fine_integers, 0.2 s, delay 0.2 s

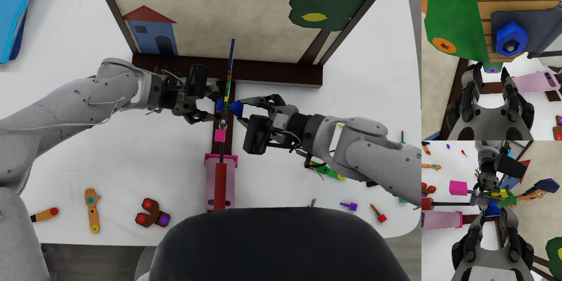R 393 -35 285, 38 81 -44, 88 -19 43, 34. L 419 9 200, -11 -94 -31, -99 11 1, 37. Camera 193 31 1072, 17 0 -99, 1 -100 0
39319,-3518,28478,-16618,-17543,-14346,3427,41886,879,19978,13496,-14893,9651,3717

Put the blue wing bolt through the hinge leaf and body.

39331,-3432,28468,-16628,-17515,-14364,4740,41888,890,19959,13508,-14894,9629,0
